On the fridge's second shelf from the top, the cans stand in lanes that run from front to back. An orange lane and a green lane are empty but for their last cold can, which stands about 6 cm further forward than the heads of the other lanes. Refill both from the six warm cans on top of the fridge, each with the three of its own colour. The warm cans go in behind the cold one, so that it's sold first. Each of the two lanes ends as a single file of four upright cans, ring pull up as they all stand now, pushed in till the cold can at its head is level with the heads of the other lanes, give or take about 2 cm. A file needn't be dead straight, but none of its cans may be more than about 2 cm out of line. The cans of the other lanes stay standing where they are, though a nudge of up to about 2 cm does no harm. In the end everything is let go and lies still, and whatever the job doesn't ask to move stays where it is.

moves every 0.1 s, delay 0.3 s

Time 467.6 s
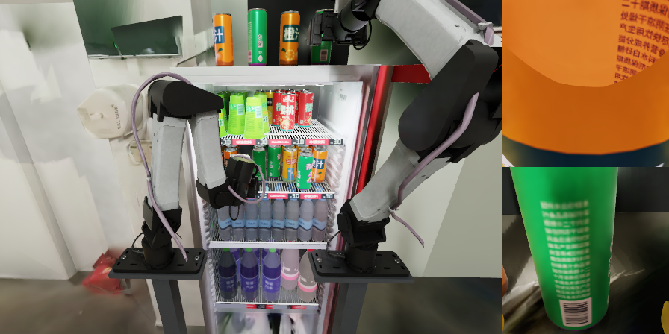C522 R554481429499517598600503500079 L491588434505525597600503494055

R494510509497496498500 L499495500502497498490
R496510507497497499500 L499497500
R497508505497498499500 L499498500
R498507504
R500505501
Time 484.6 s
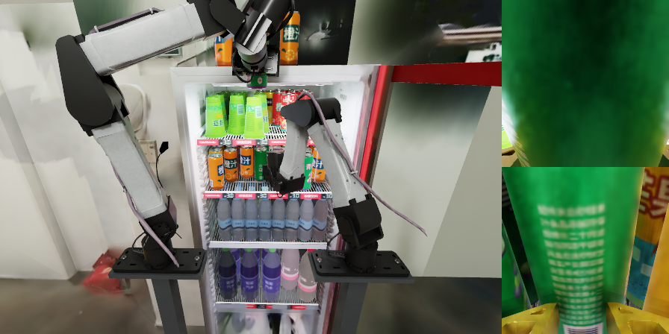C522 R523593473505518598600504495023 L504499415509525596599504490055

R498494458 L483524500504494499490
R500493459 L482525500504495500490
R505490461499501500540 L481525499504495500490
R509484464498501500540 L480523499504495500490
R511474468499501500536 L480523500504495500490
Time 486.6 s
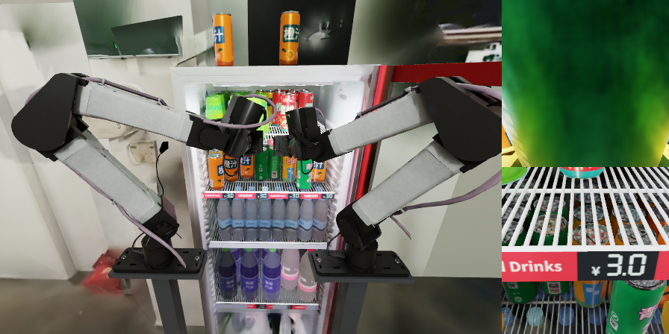C522 R534554433504523597600499496079 L495547419509522597600500491055

R498453490498499503500 L506532511498498502490
R497453489499499503500 L507531511499498501490
R497454487499500503500 L508529511
R498455486 L507528511499497501490
R498455486499500503500 L507527509499496502490
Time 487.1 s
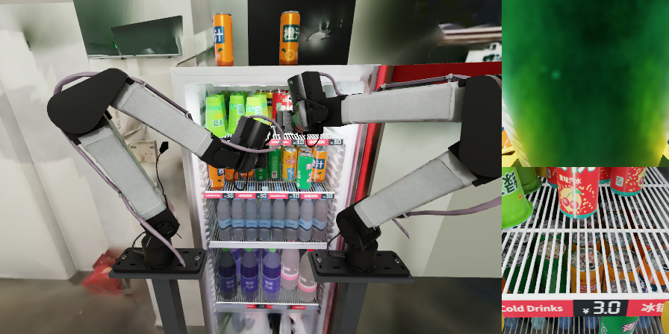C522 R535537430503528596600499497079 L500560424509524597600501491055

R498458486 L509522509500496500490
R497459487 L511515509502496497490
R496459488 L513509509503496495490
R497459490 L515505508504495495490
R497458492502502501500 L516504507504495495490
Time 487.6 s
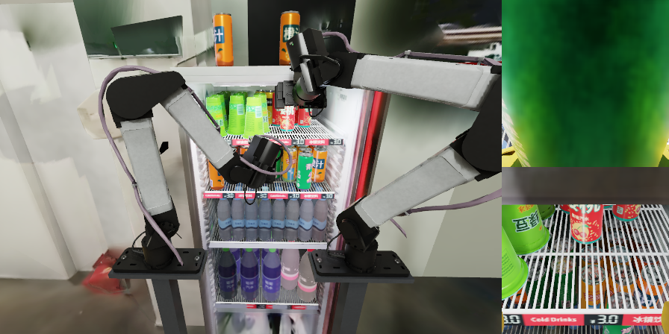C522 R533518424501529596600500499079 L505574428507527596599506491055

R496458497503502500500 L515504505505495495490
R497459501504502500500 L513503504505494495490
R497461508504502499500 L513502502505494496490
R497466512503501497500 L514500501505495495490
R498479510501501496500 L509495500505495495490
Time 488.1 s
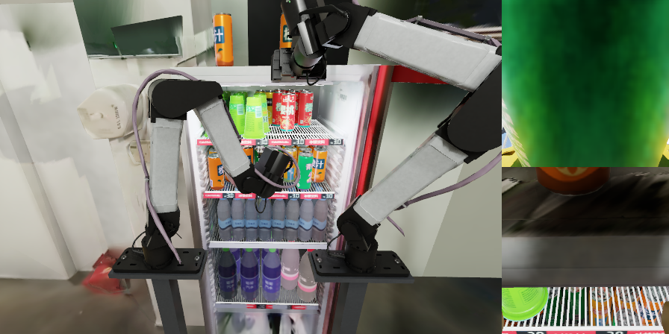C522 R529500421501526596600503499079 L512582431507527596599506491055

R500486513500500495500 L507493500505495495490
R501488514500500495500 L506492501505495495490
R500488515500499495500 L507492501505495495490
R498490513500498496500 L506492500505495496490
R498494512499497496500 L505491500505495495490
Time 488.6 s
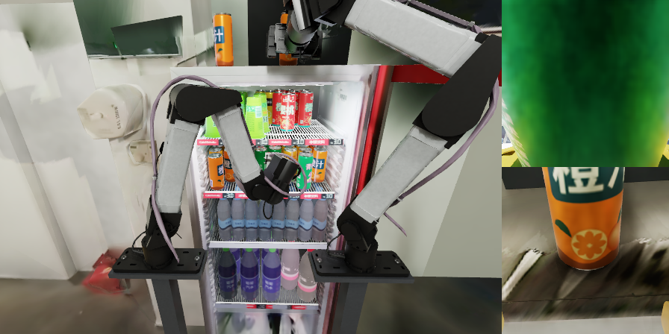C522 R527487425503521598600505496079 L517587432506527596599506492055

R499497511498497497500 L504490501505495495490
R499499511498497497500 L504490501504495496490
R499500510498497497500 L504490501504495496490
R498500510499497497500 L503490501504495496490
R498500510499497498500 L502492501504495496490
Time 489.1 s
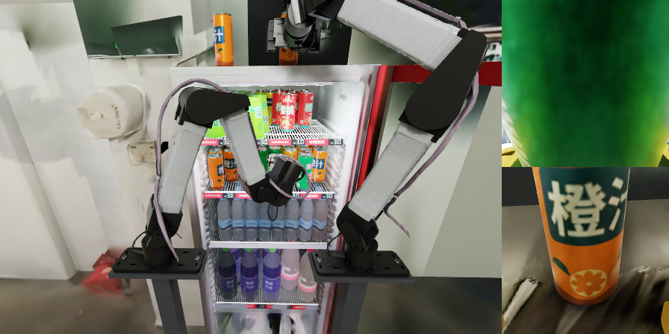C522 R527484430504519598600503495079 L519589433506526596600506492055

R499501507498497498500 L501492500504495497490
R499501505498497497500 L500490499504496497490
R499501503498498497500 L499488499504496496490
R499501502498498497500 L498488498504496496490
R500502502498498498500 L499488498504496496490
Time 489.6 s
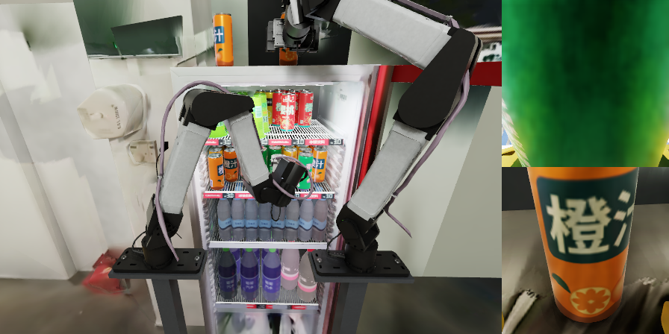C522 R527484433504519598600503495079 L521590434506526596600505493055

R500502501498498498500 L498488498504496496490
R500502501498498498500 L498489499503496497490
L499491499502497497490
L500492500502498497490
L500494500
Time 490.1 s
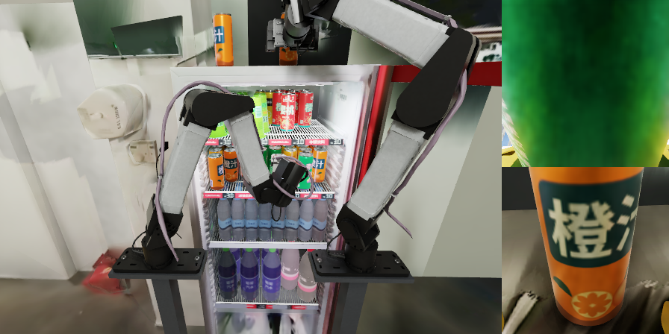C522 R527483434503520598600503497079 L521589434504524597600505494055

L500495500
L501496500
L501496500
L501496500
L501497500
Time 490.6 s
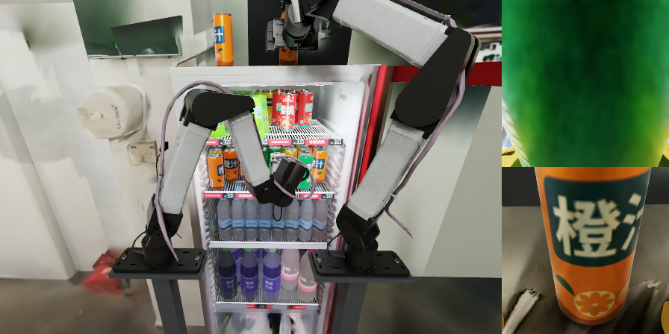C522 R527484434502521598600501498079 L521588434502523597600503497055

hold
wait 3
R504501512 L501503513
R507501524501501499500 L502505527
R504500532 L503509537
R498500534 L500518544497501506490
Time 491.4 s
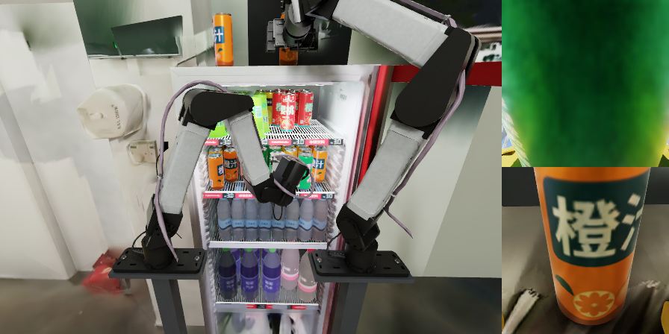C522 R527484434502521598600501498079 L521587434502522598600502497055

R495499522500496499500 L499527542496502508490
R494497511501496500500 L502527541496504507490
R495495502502496501500 L503528540496504506490
R497493500502498501500 L503530539496505506490
R498495500501499501460 L503531532496505505490
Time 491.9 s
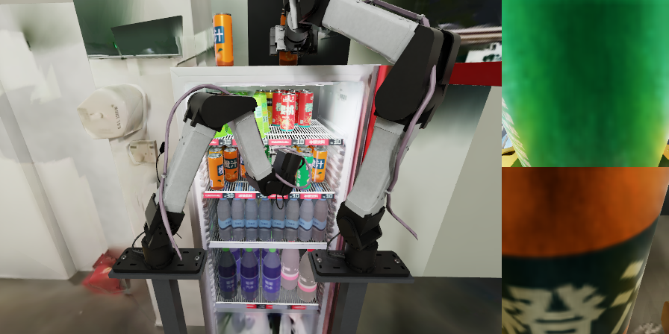C522 R530485446506522597600500494079 L522585447501519598600497500055

R499496500501499501460 L503530525496505505490
R499499501501499500460 L503527516496504505490
R499500501501500500460 L503523510497504504490
R500494500500500500460 L501521506497503504490
R500489500500500500460 L500521505497503504490
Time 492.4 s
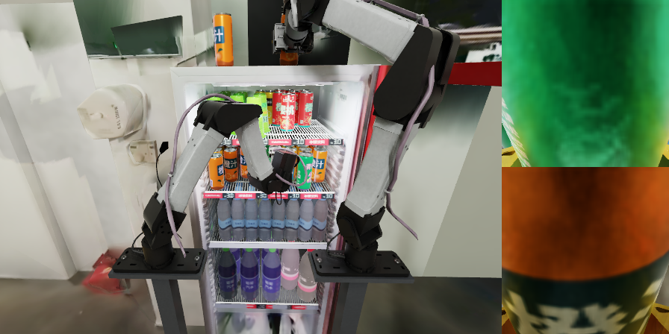C522 R529484446503521598600501497055 L522590461501520598600499499055

R500481492 L499521504497502504518
R500474484 L499519504497502503518
R502471476504501503490 L498518490497502503515
R503470473506502504490 L495524474495502506500
R506475471505503504490 L491527465495501507500
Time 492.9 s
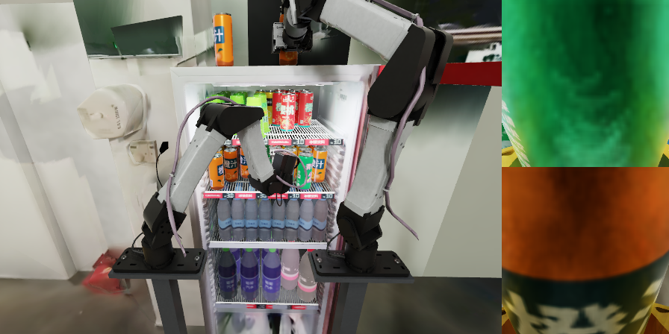C522 R529483447503525597600498498055 L523591462502520598600498498064

R509478470505505504490 L493525460495502506500
R511478468506506505490 L492522472495501505500
R514478466506506506490 L490520484495500505500
R518479464507507507490 L489521494495500505465
R519480464507508507490 L490523496495501506465
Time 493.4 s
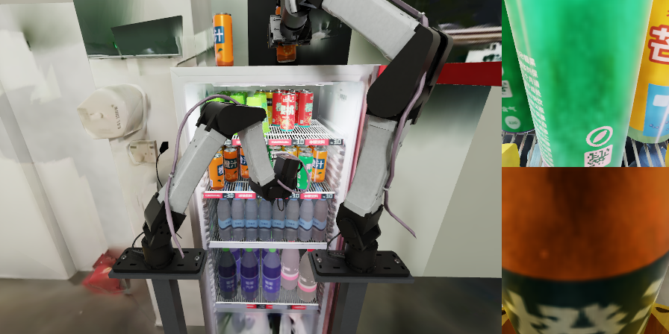C522 R526481440501526596600495500055 L524591454503519598600498497071

R519484465506508507490 L491524504495502506483
R518492468504508505490 L491524512495502507500
R516497471504509505490 L493524519494502507500
R515500472503509504490 L494525526494503507500
R516502474503509504490 L495529528494504507500
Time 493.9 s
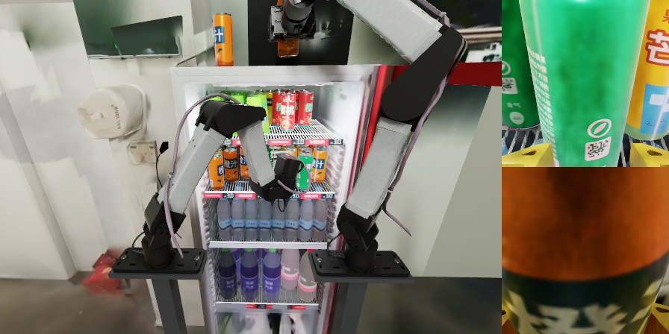C522 R526478429502524597600497499055 L524590453502518598600496498037

R516502476504509505490 L495533528493504508500
R517503477504509505490 L496537528492505509500
R517504478504510505490 L496535528493504509500
R517506482504510505490 L495536530493504508493
R516508485505510505490 L495537530492504508493
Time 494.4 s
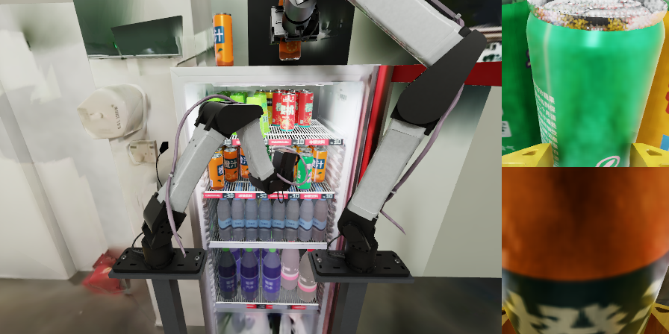C522 R525481420504525597600497497055 L523587461501516599600494500037

R516510488505510505490 L494537524492504508489
R515511489506510504490 L493537519492504508492
R515512491506510504490 L493538511492503508495
R515513491506510503490 L494539506492503508500
R516515492506510503490 L493538489492503508500
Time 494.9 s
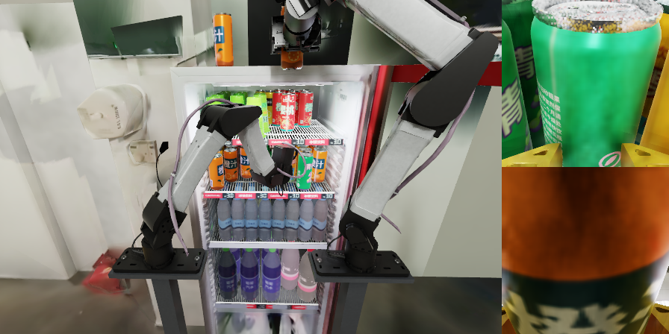C522 R526487414508526596600497492055 L524587472502516599600495499026

R515515493506510504490 L492537474492503508500
R515514494507510504490 L492537463492503508500
R514515494507510504490 L492532455493502508500
R514516493508509503490 L495520452495502505500
R514515494508509503490 L493516454496501504500
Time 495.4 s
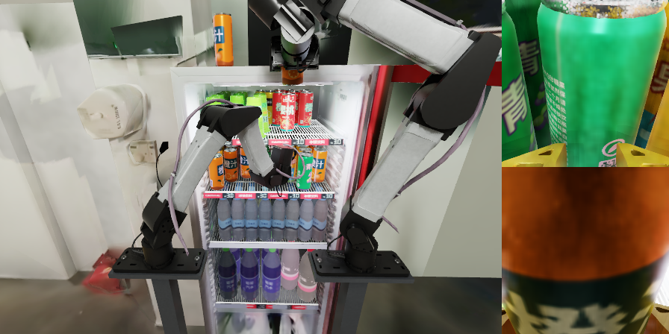C522 R527497412513527595599497487055 L523589471502518598600497499023

R513515494509509503490 L484509459495502504540
R513516494509509503490 L476505463495503505540
R512519494510508504490 L470497469495504505536
R511519495511508504490 L470495473496506505518
R511520494511507504490 L470495476495508506508
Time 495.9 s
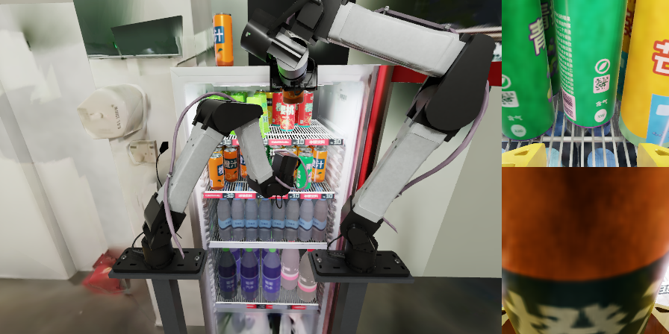C522 R528509410519529594598495481055 L522588454504519598600498496053

R510520494512506504490 L472497478494510507500
R508520495512505504490 L473497480494511508500
R508520495512504503490 L474498482494512508500
R507520496512503503490 L472500483494512509500
R505520496513502502490 L473500483494513510500
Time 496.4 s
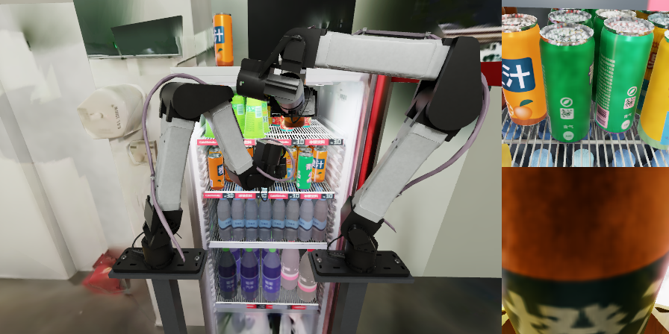C522 R529524408525530592597496475055 L511574444508516598600495492080

R503519497513500501490 L476499483494512510500
R500518498513499502490 L478498484494512509500
R497517500512498501490 L481498484494511508500
R497516500512497499490 L482498485494510508500
R495515501512496498490 L485498486493509508500
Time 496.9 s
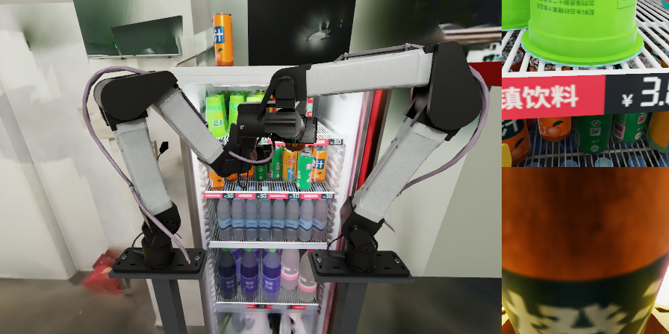C522 R530539405527530591596498472055 L499560438516515598599495484080

R495515502511496496490 L486496488493508508500
R494512504511495495490 L490490491494506507500
R493511505510495492490 L493479493496505505500
R494509507509495489490 L495475494497503504500
R495507509508496489490 L495476494496502504500
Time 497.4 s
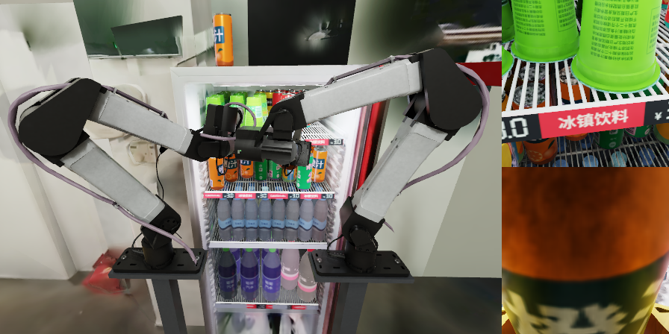C522 R526553405522530593596507475054 L489549432520518596598498480080

R496507511507497487490 L496477494496501504500
R498509512506499486490 L497477494496499504500
R497512513504500485490 L497475494496497504500
R495516514503500485490 L498476494496496504500
R494517515502500487490 L499475495496496503500
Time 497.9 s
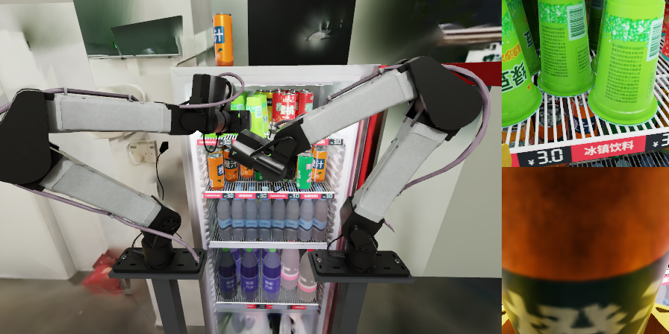C522 R517561409513526596598513483055 L484532428520518596598499480080

R494517515502500487490 L499475495496495503500
R493518515502500488490 L499474497496495503500
R493519515501499489490 L500474498496494503500
R493520515501499489490 L503477502495495504500
R492520515501499490490 L505478504495495504500
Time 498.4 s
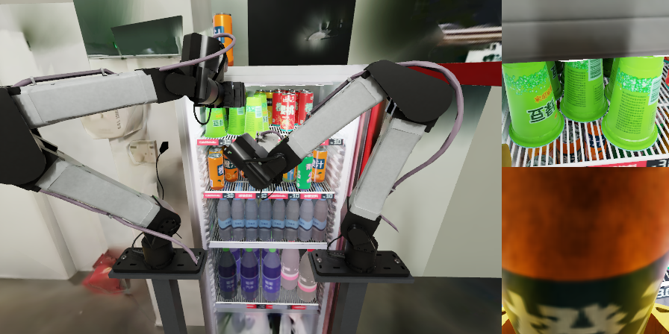C522 R509567416510524597599510487055 L480513422514517597599498486080

R492521515500499490490 L506477508495496504500
R491520515500499491490 L507477511495496505500
R489517516501499494490 L509478518495497505500
R487512516502499496490 L510483523495498505500
R490504513502500497490 L511496522494500506500
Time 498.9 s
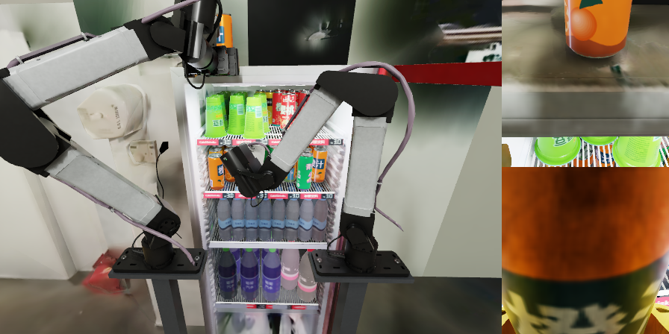C522 R501577423507523597600505492055 L476495420507517598600496494080

R491500512503500498490 L513503523493502507500
R491498512503501500490 L515505524493503507500
R492499511503501500490 L517506526493504507500
R493499510 L518510525493505508500
R496495507503501501490 L518515521493505508500
